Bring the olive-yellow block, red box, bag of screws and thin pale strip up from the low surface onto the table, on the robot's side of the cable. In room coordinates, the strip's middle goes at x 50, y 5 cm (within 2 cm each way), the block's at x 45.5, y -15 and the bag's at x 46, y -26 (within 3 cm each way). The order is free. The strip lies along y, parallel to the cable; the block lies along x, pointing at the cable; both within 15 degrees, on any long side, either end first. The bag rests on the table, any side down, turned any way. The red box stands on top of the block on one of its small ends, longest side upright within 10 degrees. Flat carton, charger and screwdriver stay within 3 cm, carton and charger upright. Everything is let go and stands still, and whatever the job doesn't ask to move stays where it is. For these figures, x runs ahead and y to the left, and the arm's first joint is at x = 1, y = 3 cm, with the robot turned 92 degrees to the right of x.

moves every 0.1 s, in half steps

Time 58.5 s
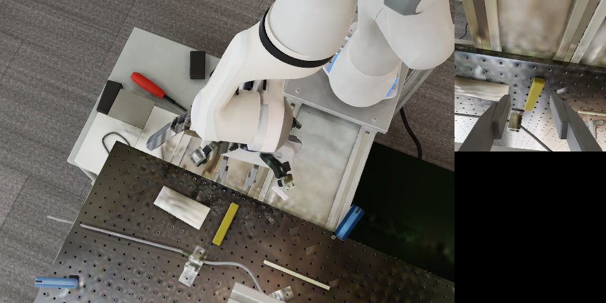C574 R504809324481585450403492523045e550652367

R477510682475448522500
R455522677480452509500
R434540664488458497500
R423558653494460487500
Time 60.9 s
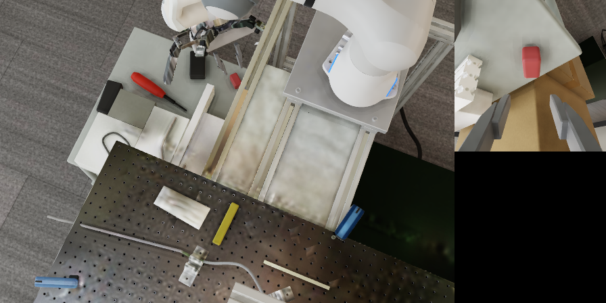C574 R506895431528579446409505459045e507736416

R517568495
R519548494
R522534495
R524528494
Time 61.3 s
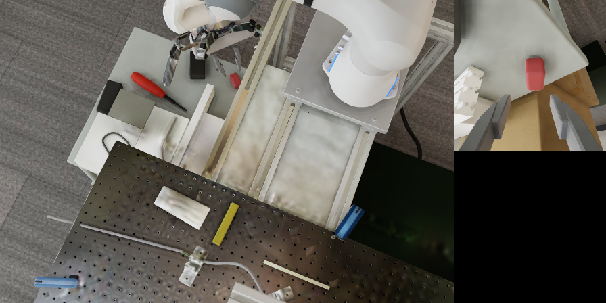C574 R505900431526580446409503459045e508741418

R525526493
R527526493
R525526493
R518520496
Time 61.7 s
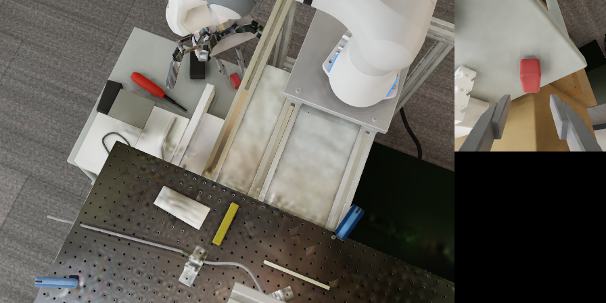C574 R507902430528579445409503458045e509743419

R508512499
hold
R494496501
R494494501
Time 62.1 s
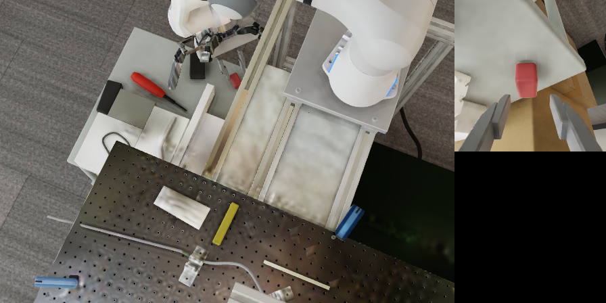C574 R508904430528579445409503458045e510744420

R497494499
R502494499
R504494498
R504494498
R504494498
R504494498
R504494498
R505508496
R505520496
R505530496
R505536496
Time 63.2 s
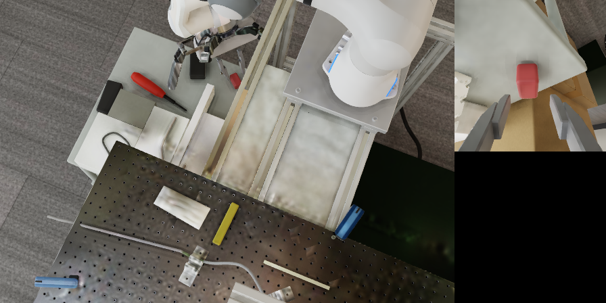C574 R508905430528579445409503458045e510745420

R503540497e516536513
R499542498e520536515
R494542501
R491542504500504504500
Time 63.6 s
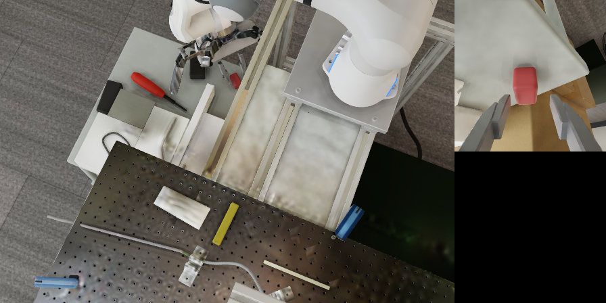C574 R509908428530578446410505457045e511748421

R491540508501504506500
R493536509501504506500
R492530508
R493524505
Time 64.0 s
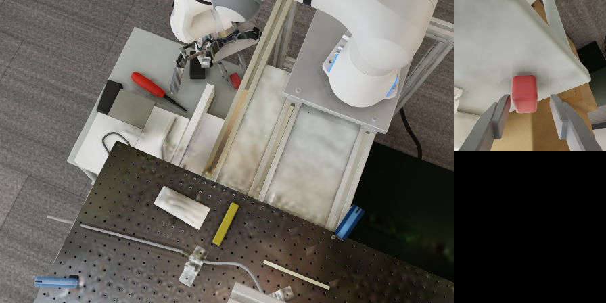C574 R509910429529579446409504458045e512750421

R491522504
R493520503
R495518504
R499514503
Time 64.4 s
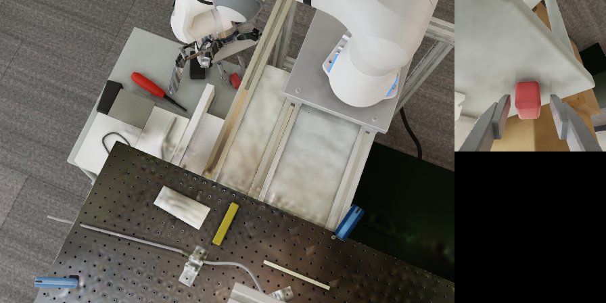C574 R508912429527579445409503459045e513751422

R501508502
hold
hold
R497496499
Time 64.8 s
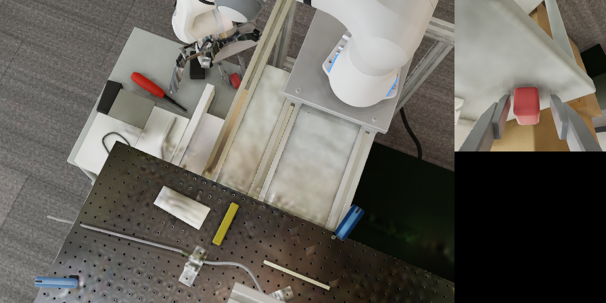C574 R508913430527579445409503459045e514753423

R499496498
R500496500
R502496499
R502496499
R502496499
R502496499
R502496499
R502496499499498498460
